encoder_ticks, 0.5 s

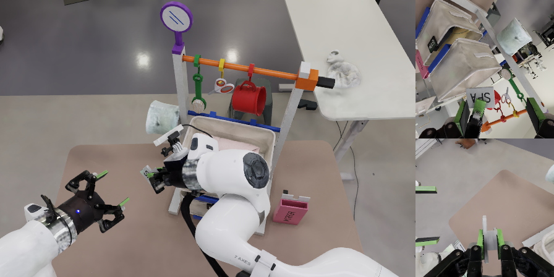R joints 36 -12 14 -106 20 141 -2, 388 127 473, 32 68 -65, 75 -61 -27, 21. L joints -23 -67 -3 -150 -13 144 -138, 349 222 487, 74 -44 -51, 66 62 43, 83. Camera 3 -10 1233, 55 0 -84, -1 -100 0
2454,1914,2207,841,2271,3651,2027,21,1788,1285,2017,341,1906,3681,477,83

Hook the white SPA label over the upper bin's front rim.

2450,1888,2184,851,2279,3571,1973,0,1788,1258,2124,323,1930,3665,565,83
